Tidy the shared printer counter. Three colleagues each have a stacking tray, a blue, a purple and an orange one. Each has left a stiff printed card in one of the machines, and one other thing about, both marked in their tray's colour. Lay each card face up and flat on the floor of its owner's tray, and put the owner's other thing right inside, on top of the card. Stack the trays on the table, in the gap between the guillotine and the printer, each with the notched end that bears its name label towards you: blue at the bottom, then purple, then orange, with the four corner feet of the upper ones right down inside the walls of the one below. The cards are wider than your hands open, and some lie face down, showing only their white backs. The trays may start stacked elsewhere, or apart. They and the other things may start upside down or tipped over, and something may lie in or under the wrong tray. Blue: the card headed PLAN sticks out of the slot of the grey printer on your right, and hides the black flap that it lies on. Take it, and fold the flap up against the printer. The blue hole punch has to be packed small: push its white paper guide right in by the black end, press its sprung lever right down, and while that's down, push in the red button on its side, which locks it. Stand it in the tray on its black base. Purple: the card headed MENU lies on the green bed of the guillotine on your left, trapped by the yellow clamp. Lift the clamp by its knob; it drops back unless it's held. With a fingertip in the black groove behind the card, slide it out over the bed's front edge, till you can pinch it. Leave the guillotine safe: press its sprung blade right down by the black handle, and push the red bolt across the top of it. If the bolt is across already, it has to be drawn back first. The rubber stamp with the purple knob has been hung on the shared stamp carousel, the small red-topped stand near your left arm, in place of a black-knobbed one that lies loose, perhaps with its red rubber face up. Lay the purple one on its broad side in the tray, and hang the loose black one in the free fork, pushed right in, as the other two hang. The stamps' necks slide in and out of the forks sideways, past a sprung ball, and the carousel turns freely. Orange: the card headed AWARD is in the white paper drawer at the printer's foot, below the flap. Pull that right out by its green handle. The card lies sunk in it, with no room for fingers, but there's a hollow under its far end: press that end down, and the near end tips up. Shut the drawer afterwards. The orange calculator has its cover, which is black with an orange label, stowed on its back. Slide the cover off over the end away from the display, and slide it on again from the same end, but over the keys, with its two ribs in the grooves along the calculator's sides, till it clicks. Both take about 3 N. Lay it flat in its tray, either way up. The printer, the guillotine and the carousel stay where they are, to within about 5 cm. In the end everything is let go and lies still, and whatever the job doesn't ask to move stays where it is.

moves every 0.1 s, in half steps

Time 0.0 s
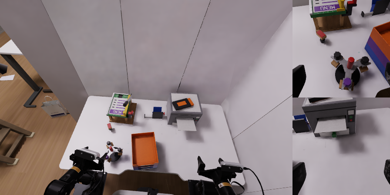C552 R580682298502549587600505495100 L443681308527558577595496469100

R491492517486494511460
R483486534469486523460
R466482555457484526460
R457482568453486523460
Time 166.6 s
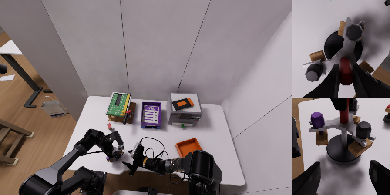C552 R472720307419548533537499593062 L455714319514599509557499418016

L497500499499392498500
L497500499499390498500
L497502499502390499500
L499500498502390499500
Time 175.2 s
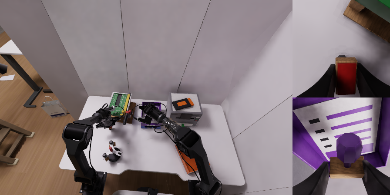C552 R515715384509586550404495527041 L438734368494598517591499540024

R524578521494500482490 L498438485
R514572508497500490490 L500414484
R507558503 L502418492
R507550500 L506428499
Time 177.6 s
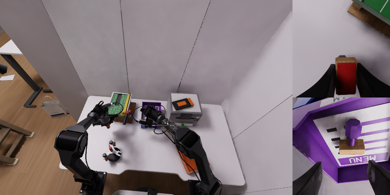C552 R518713378515588546405500531057 L437720365493599516591499541024

R488348405486548562500
R492394412474572581500
R492438421466584588500
R496476439458594586485
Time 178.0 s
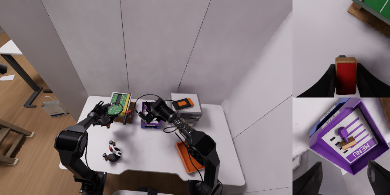C552 R516696364494594532430473566053 L437720365493599516591499541024

R494490455457598584485
R488488468455602580492 L515474498520506495490
R485484474454602579500 L533448497542514489490
R483480480450604576500 L553424492563522481490
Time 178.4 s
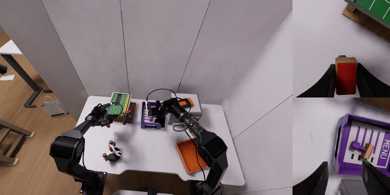C552 R516696359473594519483475595042 L439716364496597524592494539024

R485478483448604573500 L567412491574526477490
R483472487443602572500 L577408489580530473490
R481468488439600569500 L583406488581532472490
R480460486434598569500 L592412487578534470490
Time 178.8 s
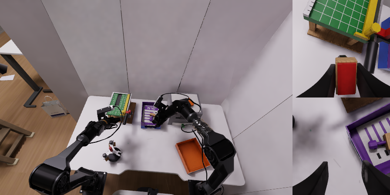C552 R515693356447584512549518585042 L453698361518574565593467512024

R479456485431596567500 L600418487575534469490
R476448484424592568500 L607426488568536469490
R476442484422588568500 L612432489563536469490
R476434484417582568500 L615440485557536471490
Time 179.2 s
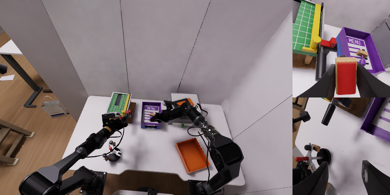C552 R513688353430570512568561541042 L468687359540546579587454483024

R478428483414578570500 L616444480554536470490
R483428487419566567500 L613456470548534471490
R485430490425556561500 L612460461545534471490
R490440494444540547500 L590468460537528473490
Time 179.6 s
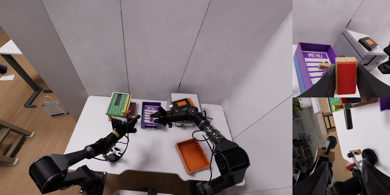C552 R511678352414548516543587475042 L490677353564513576570449450024

R491450496459528536500 L570474461531522477490
R493464497478516522500 L538484475520512486490
R496476498491508512500 L517494485510506494490
R497482499498504508500 L504500495
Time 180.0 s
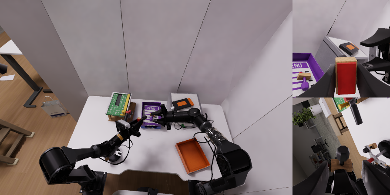C552 R511675352411541518531586460042 L497674349570501572562450440024

R497484499501502506500 L502504496
R498484501501502506500 L502506496
R498484501 L502506496
R498488501 L500504496
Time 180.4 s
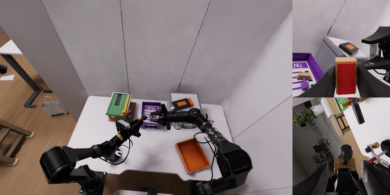C552 R511674352410540519530586459042 L497674349570500572562450440024

R498492501
R499496498
hold
hold
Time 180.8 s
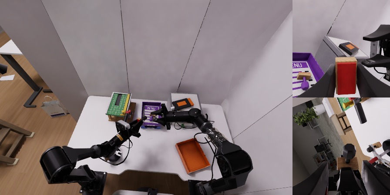C552 R511673352410539520529587460042 L497675349570500572562450440024

hold
hold
R479514503498500504500
R459528506493500509500
R448538510491500512500
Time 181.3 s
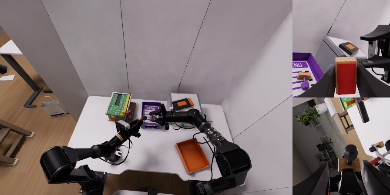C552 R508675352409536519525587459042 L497675349570500572562450440024

R442544512490500511500
R451536511494500506500
R457526509
R472516507
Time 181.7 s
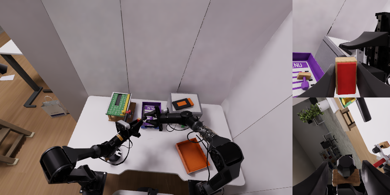C552 R501680353407533518522587456042 L497675349570500572562450440024

R484508508
R492504507
R494504506
R494504506
R494504506
R495504503499502498460
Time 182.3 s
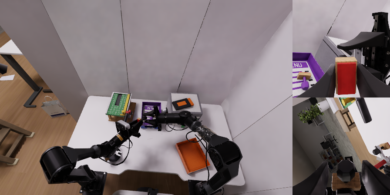C552 R499680354407533518522587456034 L497675349570500572562450440024

R497502502500500500460
R498502501500500500474
R497502499500500500479
R498502501500500500479
R500502500500500500479
R500500500
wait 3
L501498502499500498523
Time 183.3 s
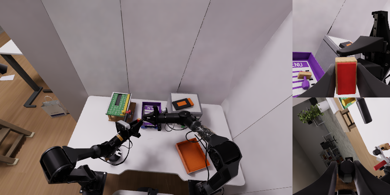C552 R499680354407533518522587456021 L497675348570501571562450440026

L501498502499500498523
L501498502500500500518
hold
hold
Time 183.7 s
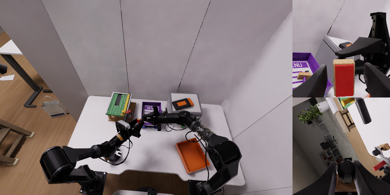C552 R499681354408533518523587456021 L497675348570500571562450439046

hold
hold
L481508479
L460514456497500502500
L433514466503498512500
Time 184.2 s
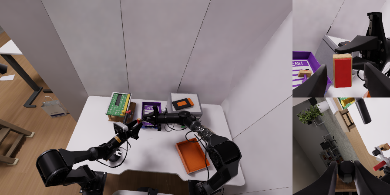C552 R499681354408533518523587456021 L493674345570500571562451439046

L417512486511496522500
R494520474508496486490 L428516531516498539500
R487544447515492470490 L443520560519500551500
R488572417533484450490 L472540577513512560540
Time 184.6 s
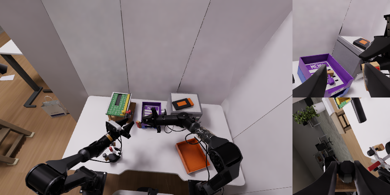C552 R497684349410540518531586460021 L482675350569506572571471435053

R493592399546478437490 L492558584506522564540
R505590406561474434490 L515582575497530562529
R513582420567472437490 L526594566493534558509
R513568443574470444490 L527586549492528545500
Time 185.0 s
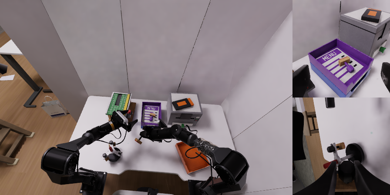C552 R495695334423561519560579488021 L485685361574526562565493425089

R510558459577468449490 L520574537493522535500
R500546477581466456490 L508550521493512520500
R489538486584462461490 L499528510494504510500
R469532491585458468490 L496516505
